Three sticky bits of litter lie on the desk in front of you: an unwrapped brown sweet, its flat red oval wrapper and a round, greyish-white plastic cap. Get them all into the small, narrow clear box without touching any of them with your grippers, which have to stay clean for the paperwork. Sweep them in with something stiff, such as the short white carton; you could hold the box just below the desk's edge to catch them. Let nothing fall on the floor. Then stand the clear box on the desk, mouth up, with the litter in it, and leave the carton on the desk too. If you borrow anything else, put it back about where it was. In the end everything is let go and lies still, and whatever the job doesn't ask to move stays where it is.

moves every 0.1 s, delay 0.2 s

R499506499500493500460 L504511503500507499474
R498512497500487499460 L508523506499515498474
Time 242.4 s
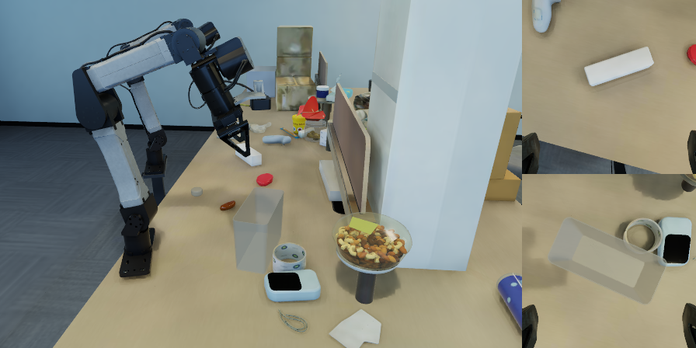C523 R489571456543590508515502401098 L460568629547588507517499402098

R498517497501480499465 L510532507498522498488
R497516498501476497483 L511532503498528497500
R496514500501472495492 L513532501498531495500
R496513501502471494500 L514534501497532495500
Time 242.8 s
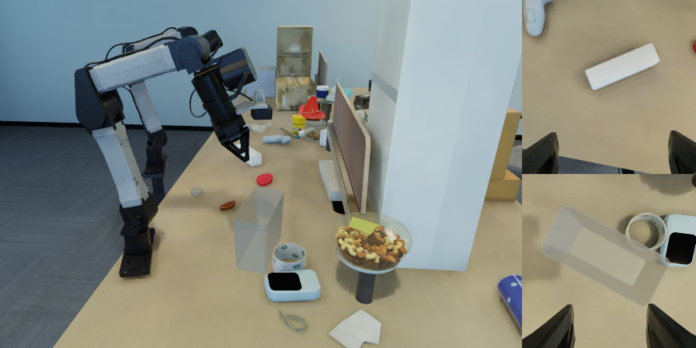C523 R489577454539591512524503403046 L462576633547588502507499400073

R496512502502470494500 L515534501497532495500
R497512502502470493500 L515533501497532494500
R498514502502470493500 L515533501497532493500
R499517501502470494500 L515533502497532492500
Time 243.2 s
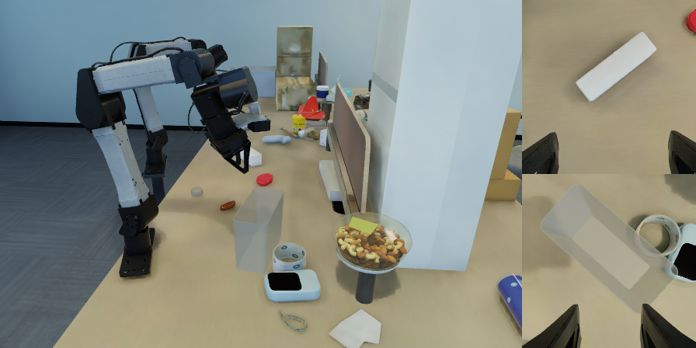C523 R487583452536591523546504411042 L466589636547587487480496402073

R499518501502470495500 L515532502498532492500
R499518501502470495500 L515532503498532492500
R498518500503471496500 L515531504498531491500
R497518500503471496500 L516531506497530490500
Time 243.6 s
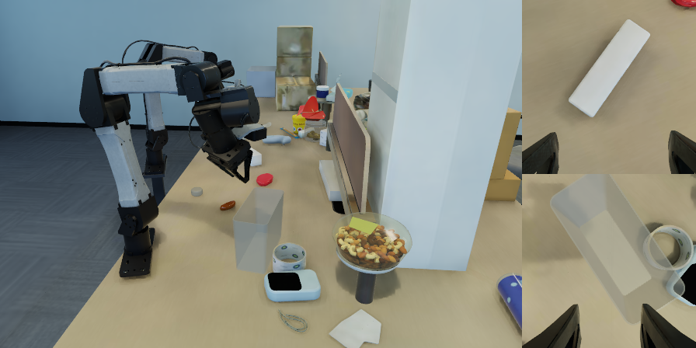C523 R487589450531589533568504427042 L470602639542586471452494412073

R499512501503479495500 L514515504499522490500
R499511502503480495500 L515509505499520489500
R498510501503482496500 L516505507500519489500
R498512500503483497500 L515510507499518491500
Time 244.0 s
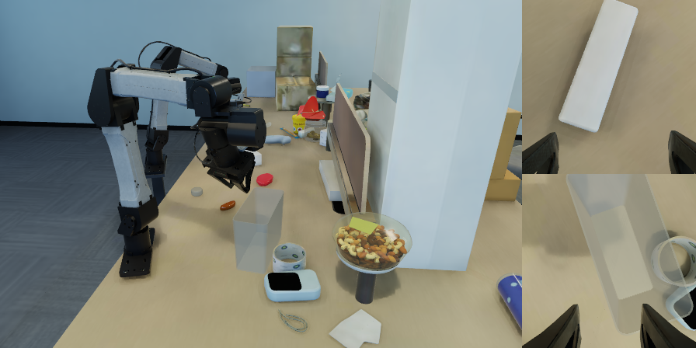C523 R486594449523589540583503445042 L472614640534584458431492428073

R498509501503487497500 L511507504499513493500
R498506502503489497500 L510503504499511493500
R498505502503490498500 L510500504498509493500
R499506501503491498500 L510502505498508494500
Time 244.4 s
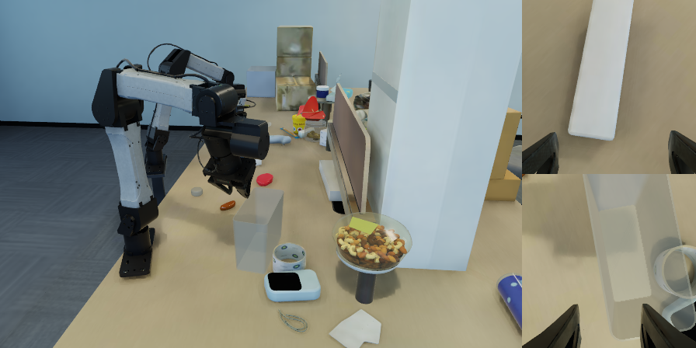C523 R486598448518588543591502458042 L474620642530583452420495440073

R499506501503492498500 L509503504497507494500
R499505501503493498500 L509501504498507494500
R499505501503493499500 L509501504498506495500
R499506501503494499500 L509501504498506495500
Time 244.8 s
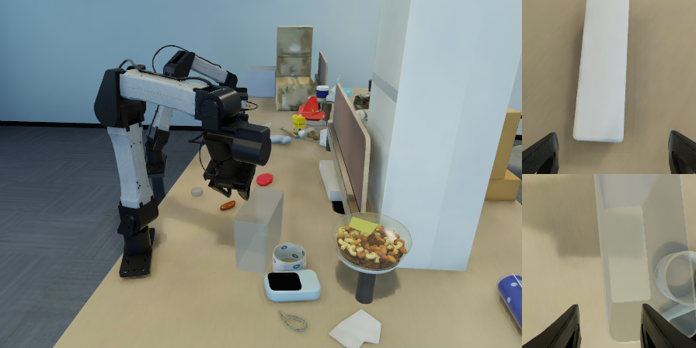C523 R486599448516588545594501465042 L475622643527582449415496448073

R499505501503495499500 L508501503498505495500
R499503502503496499500 L507498502498503496500
R499502502503498500500 L507495502498502496500
R499502502503499500500 L507494502498501496500
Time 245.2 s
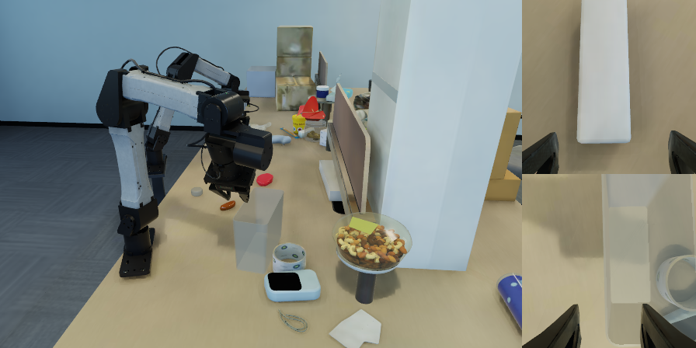C523 R486600447514588546596500471042 L476625644525581448412497453073

R499501502503499500500 L506495501498500496500
R499501502503499500500 L506495501497500497500
R500501502 L506495501497499497500
L505496501498499497500
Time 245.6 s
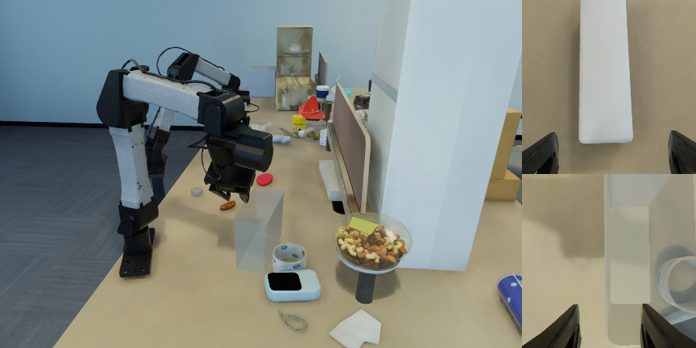C523 R486601447513588546596500472042 L476625644525581447411498455073

L503497501
L502498500
L502498501
hold
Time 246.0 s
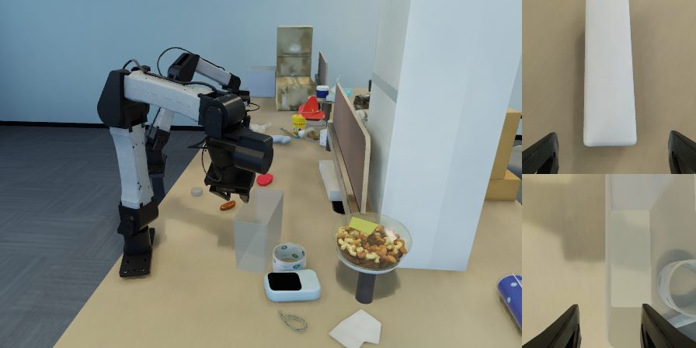C523 R486601448513587548596501473042 L477624644527580446411499454073

hold
hold
hold
R500513502 L502512495
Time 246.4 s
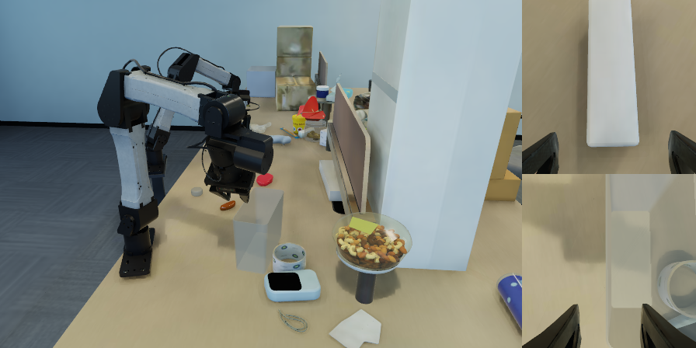C523 R486601448513587548596501473042 L478623644528579446411499454073

R499525505500502500500 L504524491
R500533507 L502535484
R501532510 L499540478496499505500
R502522510 L498534478496499506500
R502514510 L497527480495499506500
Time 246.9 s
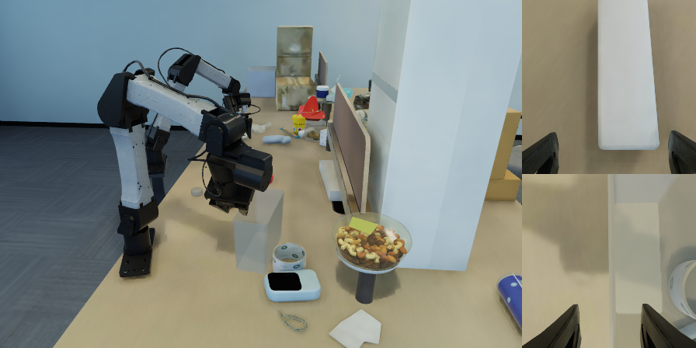C523 R485611448512586549596503472042 L480630645531580449411505454073

R503504507499501498495 L496516485496499505495
R503499504499501498495 L495511488497499504495
R502496502499501498492 L495507489497499504492
R502496502499501498492 L495506490497500504492
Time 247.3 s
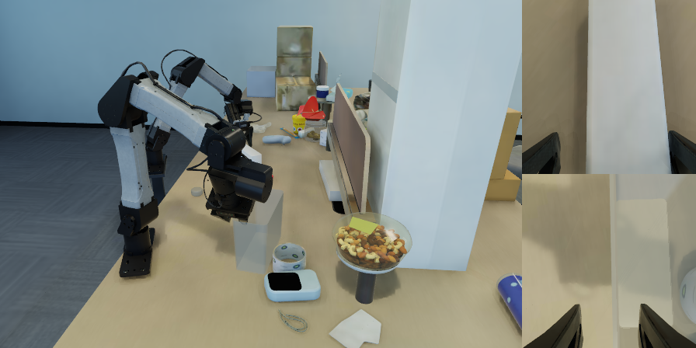C523 R485617451512586549596504471038 L481636642530580448411503454070

R503496502498500498492 L495506490497500504492
R503496502498500498492 L496506491498500503492
R502496501498500498492 L496505491498500503492
R501496500499501498492 L497503494499500502492
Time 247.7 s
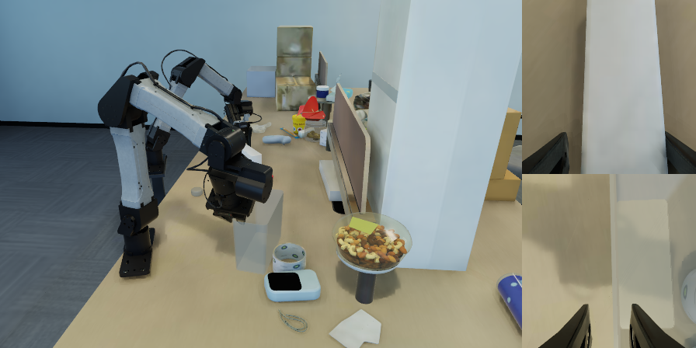C523 R485617451512586550596504471027 L481637641529580447412502453058

R501498500499500499492 L498501498499500501492
R500500500499500500492 L499501500500500500492
R500500500500500500493 L500500500500500500492
R500500499500500500495 L499500500500500500492
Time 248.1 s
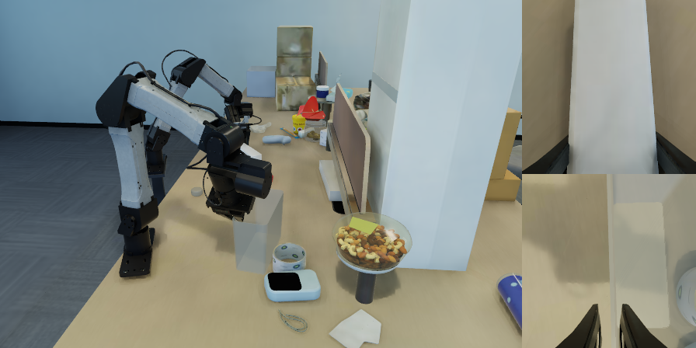C523 R485616451513586549595502470014 L480638639528579446412499453046

R500500499500500500495 L499500500500500500492
R500500499500500500495 L499500500500500500492
L499500500500500500492
L500500500500500500495
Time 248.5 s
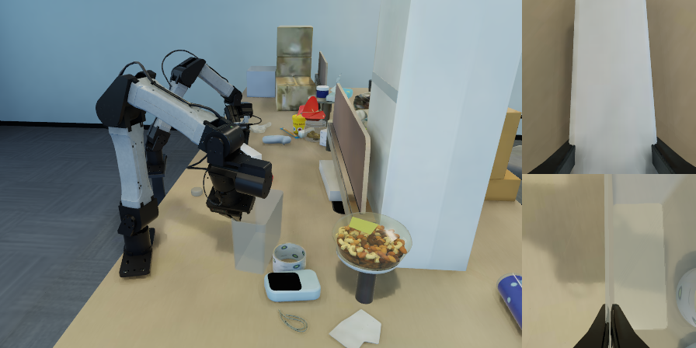C523 R486616451514586549596501470003 L480638639528579446412499453041

R499502499 L499500500500500500506
R500502499 L499500500
R500493499 L499492500
R499484499 L499483500
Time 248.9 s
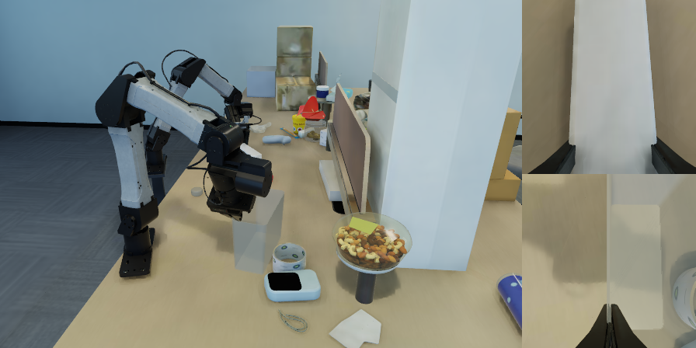C523 R486616451515586548596500470001 L480638639528579446412499453041

R501466499 L500465501
R507451498498500497500 L504448504502500498500
R512460497498500494500 L511451509505500494500
R510477497499500494500 L514462511507500491500
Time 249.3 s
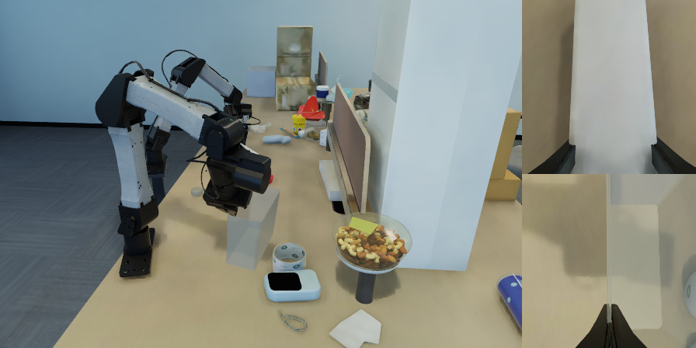C523 R483611452509587549595506471001 L477635637522578442412491454041

R506489499500500496500 L510475508505500493500
R505490500500500496500 L508481506504500495500
R506490500500500496500 L508481506504500495500
R506490500500500496500 L508481506504500495500
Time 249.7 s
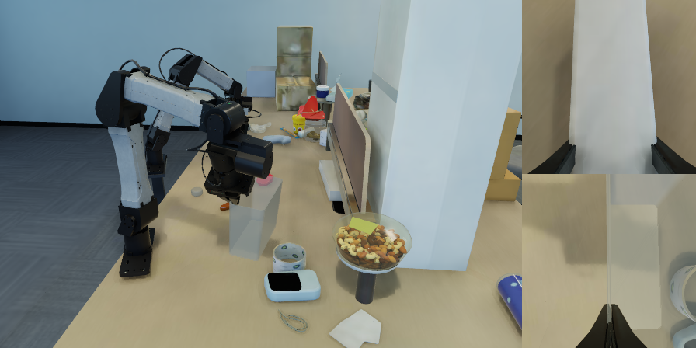C523 R485605451511587548595504471001 L478629638524579443412493454041

R505492500500500497500 L507483504503500495500
R503494501 L504488503502500496500
R502496501 L502494501
R501497501 L501498500
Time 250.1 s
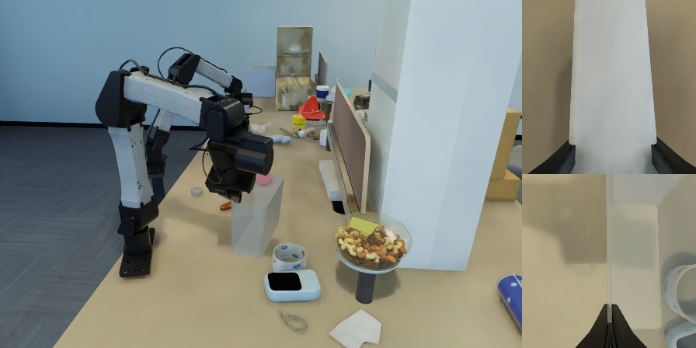C523 R486604451513587547596502471002 L480626639527580446412498453041

R501498501
hold
hold
hold
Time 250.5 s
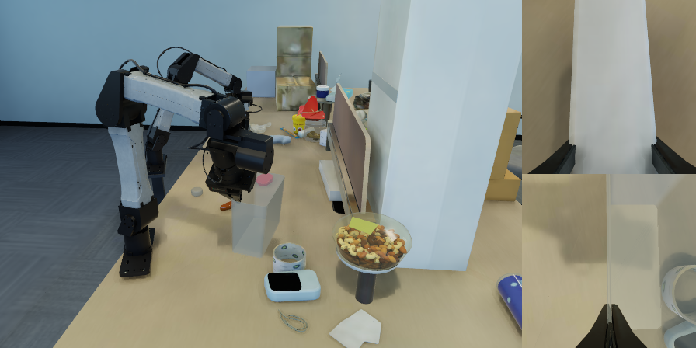C523 R486603451513587548596502471002 L480625639527580446412499453041

hold
hold
R493500512 L508500491
R485501523500499499500 L515501482
R478502533 L521502474500501500500
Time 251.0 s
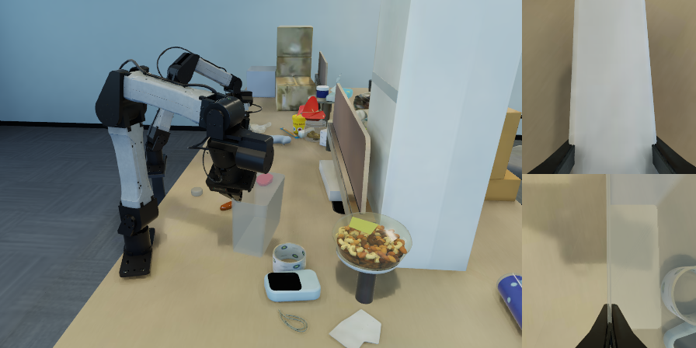C523 R486603451514587548596501471002 L480625639527580446412499453041

R474506537501499502500 L523502469
R474509537501500504500 L523502469499500502500
R474511537501501505500 L523503470
R474511536501502505500 L524503471498499502500
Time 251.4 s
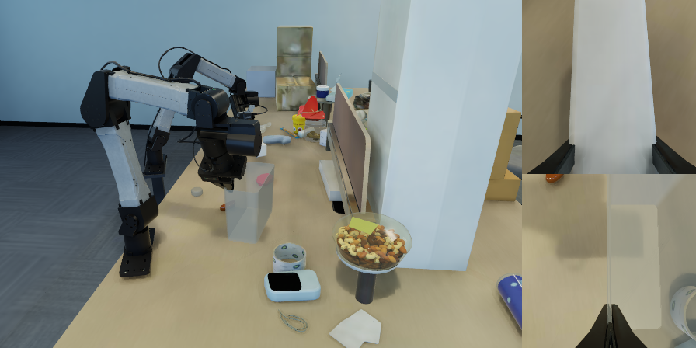C523 R480601462515587548597497475002 L487625631526580446410500457041

R473511534501502505500 L525505472498499502500
R472512533500503506500 L525508472498499502500
R472512531500503506500 L525512471498499503500
R472513529499504506500 L524516471498499505500
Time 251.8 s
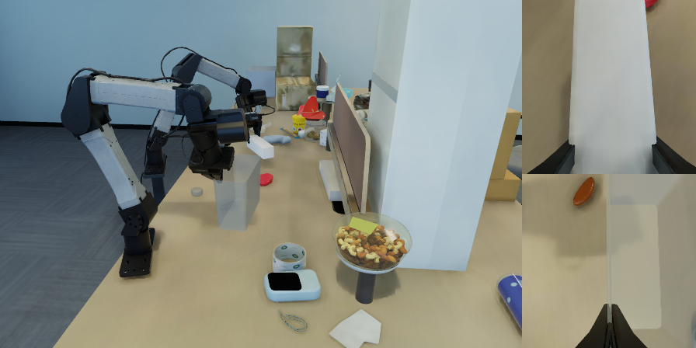C523 R472600475514586549598496479002 L494623621527580446409503459041

R472514528498505506500 L524517471498499506500
R471515526497505507500 L525517472498499505500
R471516524496506507500 L525516472499499504500
R472516523496507506500 L524517472499499504500
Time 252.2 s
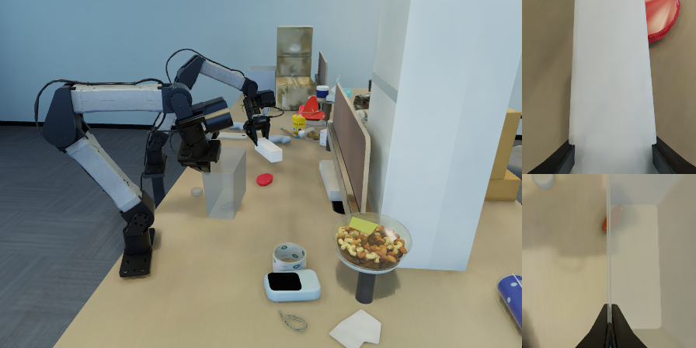C523 R462600487512584552599496483002 L503623611525579445408502461041

R473516521495507505500 L524517472500499505500
R473517519495508505500 L524518473500499505500
R474517518494509504500 L524518474500499505500
R475518517494509503500 L519523480501499505500
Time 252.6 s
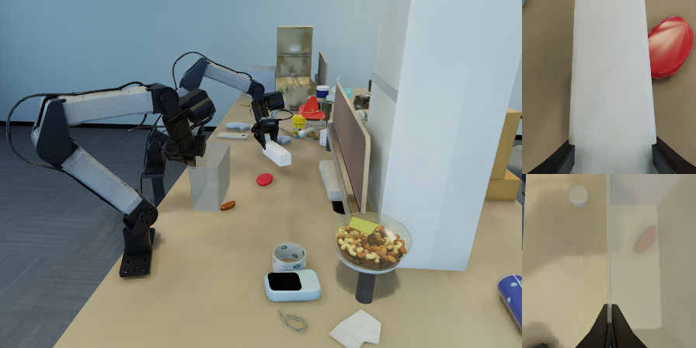C523 R451600498508584553599498488002 L511623601524579443407502463041

R476517516494510502500 L515528486501498505500
R476517515494510501500 L509537493502498505500
R477516514494511500500 L505542498502498504500
R477516513495511499500 L496539498502498504500
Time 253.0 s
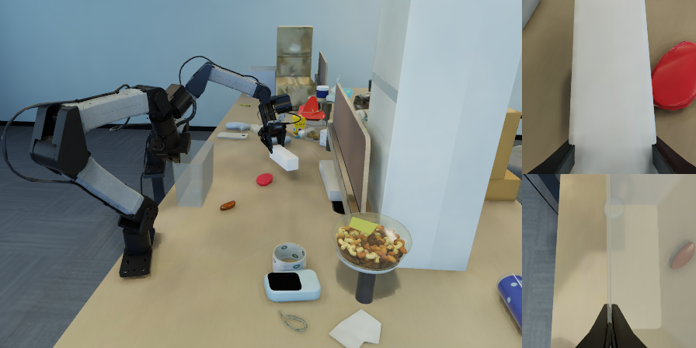C523 R438602507504585553600501492002 L517625594523578442407501464041

R478517513494511498500 L484537496502498506500
R477517512495511497500 L474532493502499508500
R477516511496510496500 L472520491502499505500
R477513511497510495500 L472507490
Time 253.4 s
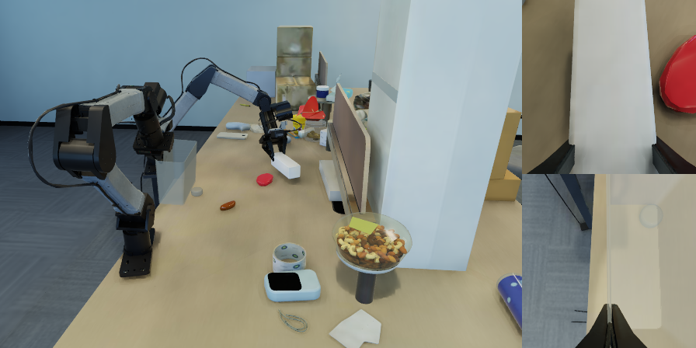C523 R424603513500586551600504494002 L516633593523578442407501463041

R477512512498510494500 L472499489
R476509514500510494500 L468500488
R475503517502510494500 L464505487502499502500
R474499519504509495500 L461508486502499503500
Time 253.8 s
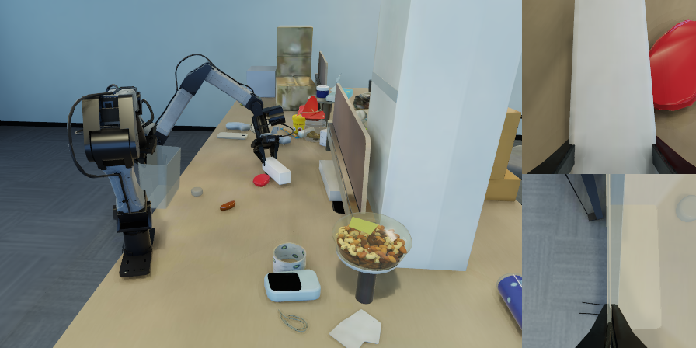C523 R411607514499589546600503495002 L508635590523579442407500464041

R473498520505508495500 L461509487502498503500
R473501520505508495500 L461508487502498503500
R472503520505507495500 L461508488502498503500
R478513519505507495500 L461509488502498503500
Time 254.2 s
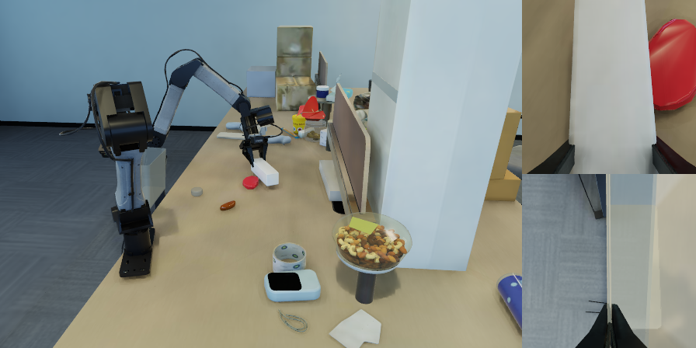C523 R398608517500589545600503495002 L496634585522578442407500464041

R483522517505507494500 L461509488502498503500
R495533512504506494500 L461510488502498503500
R505543507503506493500 L461510488502497503500
R515552501501505491500 L460510489503497503500
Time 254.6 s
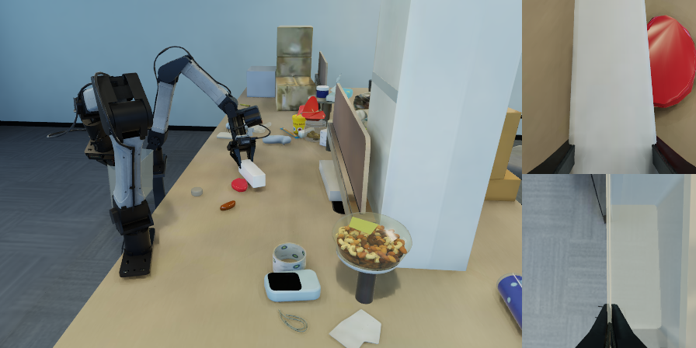C523 R386611522498588547600505494002 L485634580522578442406500465041

R517555499500505490500 L460511489503498504500
R517555498499504490500 L461511489503499504500
R517554497499504491500 L462512490503500503500
R518554497500504491500 L461512490503501503500
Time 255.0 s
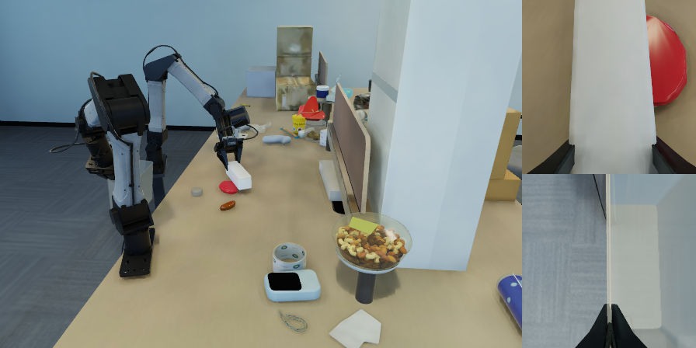C523 R385624524498587549600506493002 L473633575522578441406501465041

R519554496500503491500 L461513491503502503500
R520540495499503490500 L473513496503501503500
R522537493499503490500 L475513497503501503500
R521534496500503491500 L475513497503501503500
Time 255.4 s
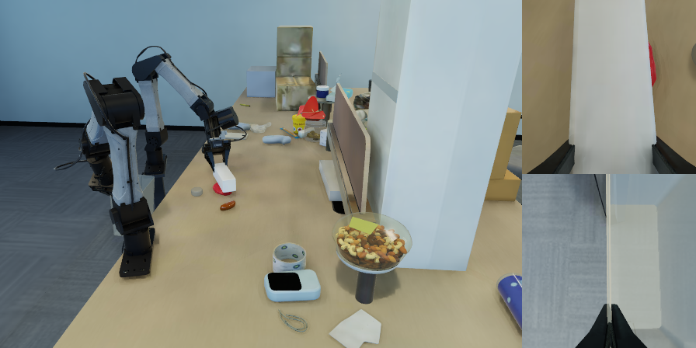C523 R384639524498587549600506493002 L462633570519578440405500470041

R523536495500503491500 L472513497503502503500
R524529493499503490500 L480513500503500503500
R527522493499503490500 L488512502504499502500
R528518495500502491500 L492512504504498503500
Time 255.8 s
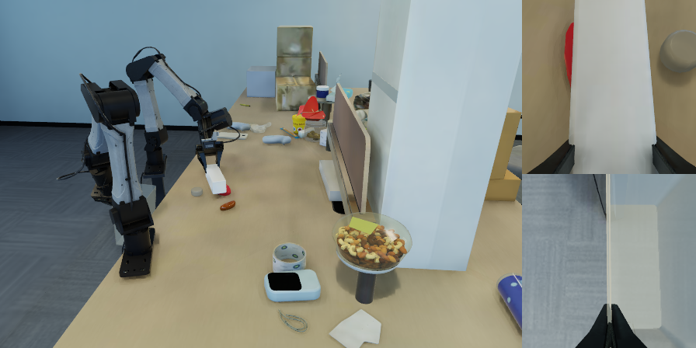C523 R385647524499587549600506492002 L455633568517578439404500473041

R529518495500502491500 L493513504504498503500
R528518493499502491500 L494513505503498503500
R526518493499501492500 L494513505503498503500
R525517493499501492500 L494511504503498502500
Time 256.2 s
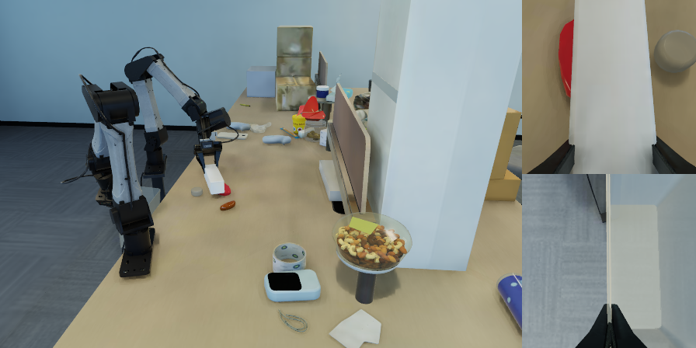C523 R388649524500587549599505491002 L454633567517578440404500473041

R525517492498501492500 L494511504503499503500
R524517491498501492500 L495510504503499503500
R521515492499501492500 L495510504503499503500
R519514492498501492500 L495510504503499503500
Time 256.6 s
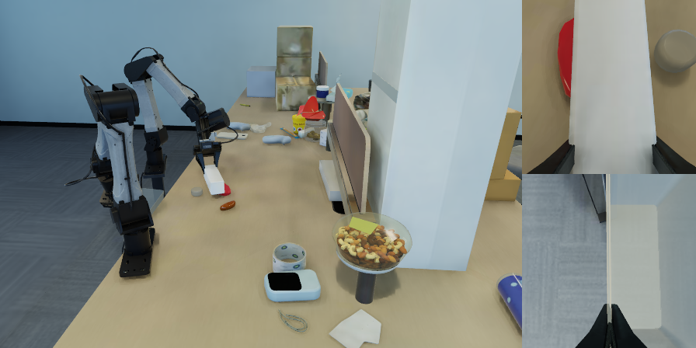C523 R391651524500587550599505491002 L454634567518578440404500472041

R518513492498502492500 L495509504503500503500
R517512493499502492500 L496508503503500502500
R517511493499502492500 L497507503503500502500
R517511493499502493500 L497507503503500502500
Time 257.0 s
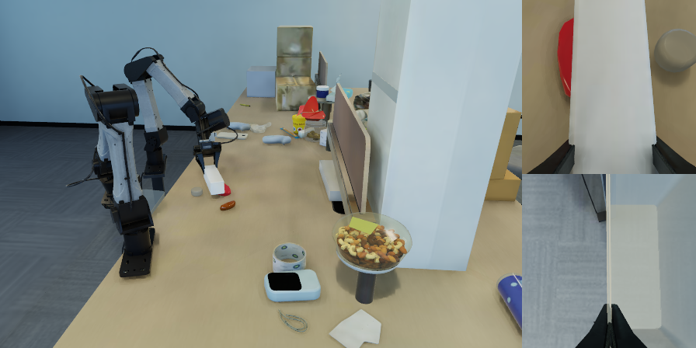C523 R392652524500587549600505492002 L454634567518578439404500472041

R516508495499502493500 L497507503503500502500
R511504498500502495500 L497506503502500502500
R506501500501501497500 L497506503502500502500
R504500500 L497506503502500502500
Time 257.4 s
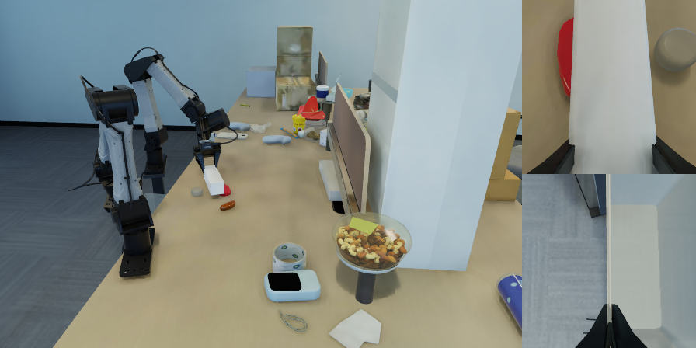C523 R395654522504588548600500491002 L454634567518578440404501472041

R503501499 L497506503502500502500
R503501499 L497506503
R503501499 L497506503
R503501499 L497506503
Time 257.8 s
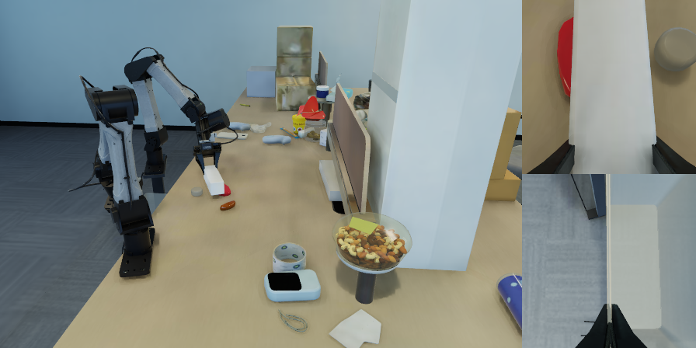C523 R395654522505587549600500491002 L454635567518578440404500472041

R503501499 L497506503
R503500499 L497506503
R503500499 L497506503
R502500499 L497506503
R502500499 L497506503
R502500500 L497505503
R502500500 L497505503
R502500500 L497505503
R502500500 L497505503
L497505503
L497505503
L499495502502499501500
L502484501502498501500
L512481504502497501500
L527480506501496498500
L542482510499495495500
L551484514499495493500
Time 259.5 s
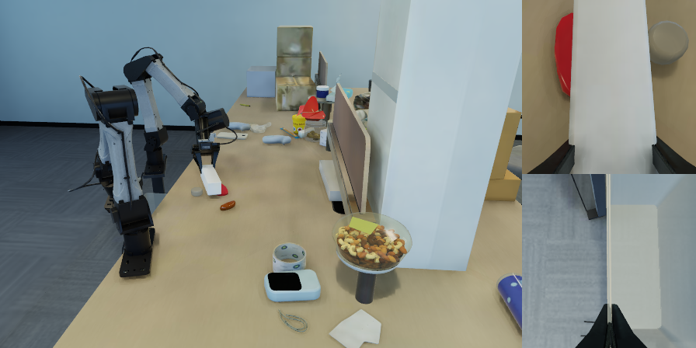C523 R395654522505587549600500491002 L452634568513581442404495472041

L555484516499496493500
L555484516499497493500
L550486514498497493500
L544490512498498493500
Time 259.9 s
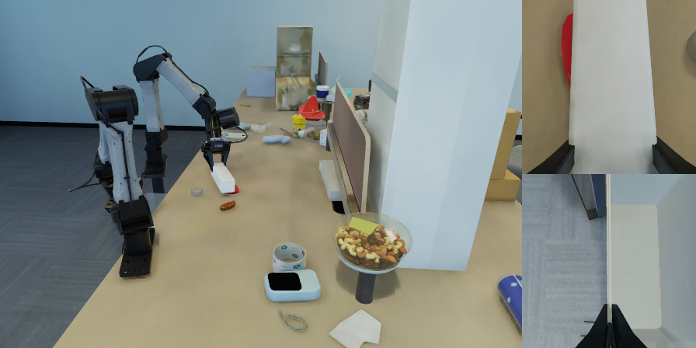C523 R395654522505587549600500491002 L463634572515582444406494467041

L533500508498499493500
L525509506499499493500
L513510503500499494500
L500511502501498497500
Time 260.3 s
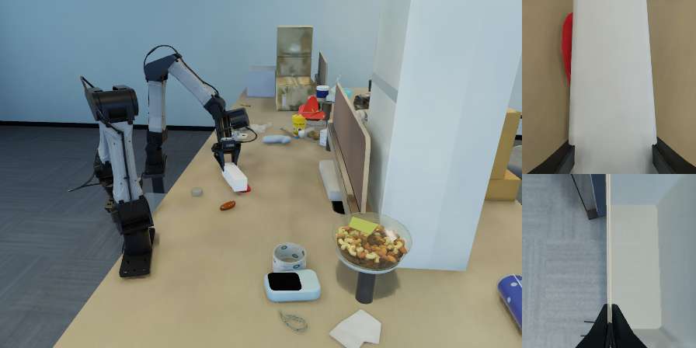C523 R395654522505587549600500491002 L472635574517580443406495465041

L486510500
L478509499502496502500
L470508495503497503500
L464508492503497504500
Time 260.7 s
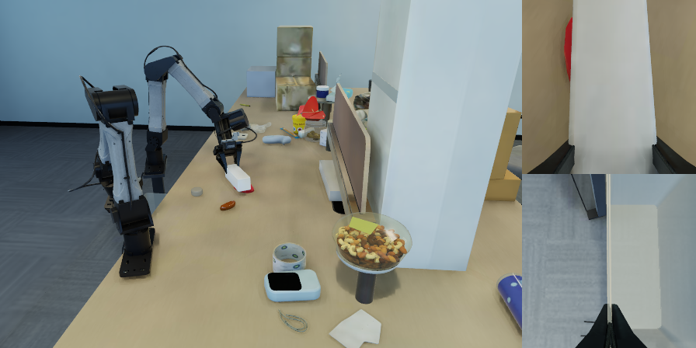C523 R395654522505587549600500491002 L473636574524577441406502465041

L463509491502497504500
L466508492502497505500
L470508493502497505500
L479507496502497505500
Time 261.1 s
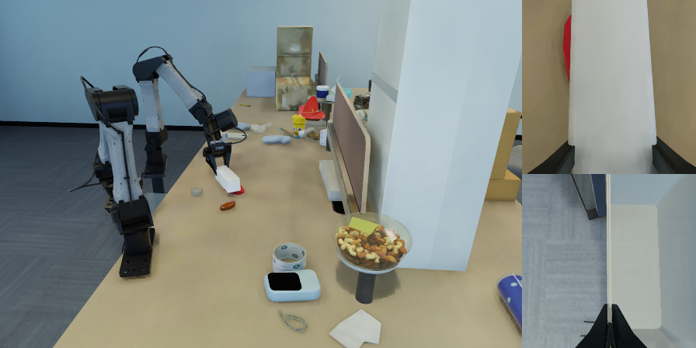C523 R395654522505587549600500491002 L463636570525577442407503464041

L482507498501497505500
L483507498501498504500
L481507497501498504500
L482507497501499505500
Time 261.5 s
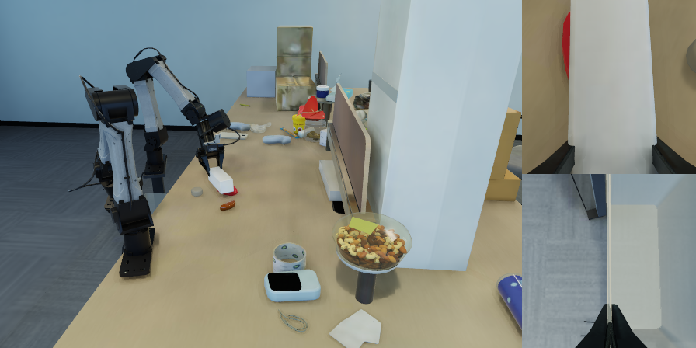C523 R395654522505587549600500491002 L458636568525578443407503463041

L483507498501499505500
L483507498500499505500
L482507498500499504500
L483507497500499505500
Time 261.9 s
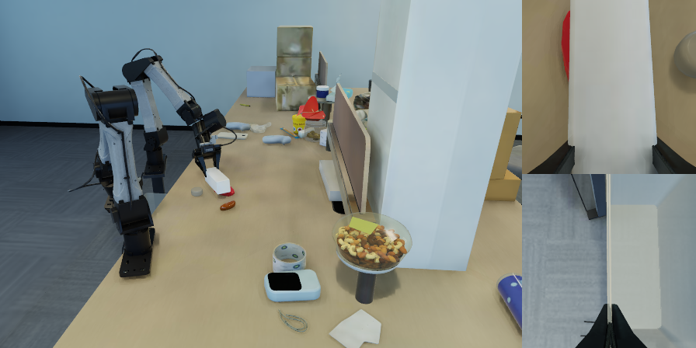C523 R395654522505587549600500491002 L455636567526578444408503462041

L486507498500500505500
L489507500500500505500
L490506500500500505500
L490506500500500504500
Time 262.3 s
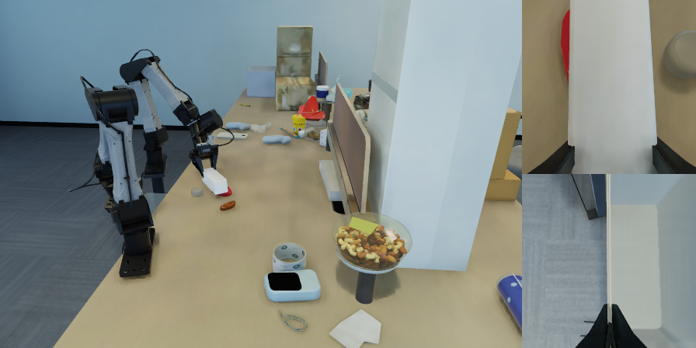C523 R395654522505587549600500491002 L453636566527578444408503461041

L490506500500500504500
L490506500500500504500
L491506500500501504500
L491506500500501504500
